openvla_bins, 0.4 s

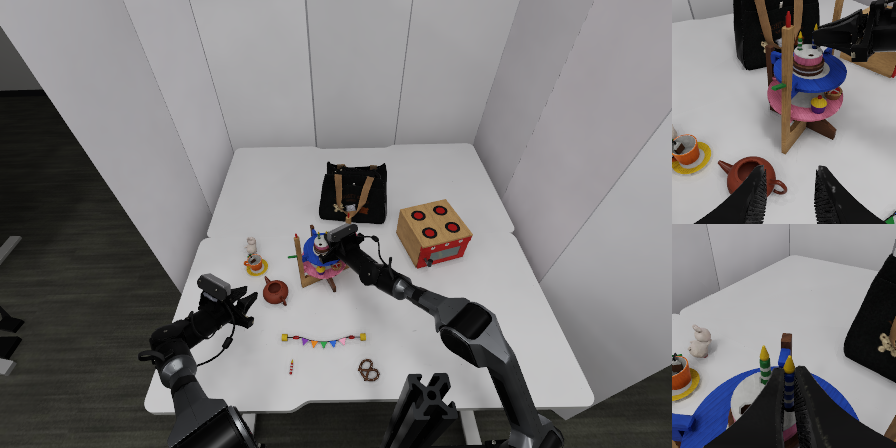R -22 38 993, -55 -39 73, 82 -42 39, 6. L -214 171 814, 47 -27 84, 86 37 -36, 27. Camera 961, -2 -68 -73

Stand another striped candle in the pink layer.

128 128 128 128 128 128 0 128 128 128 128 128 128 68
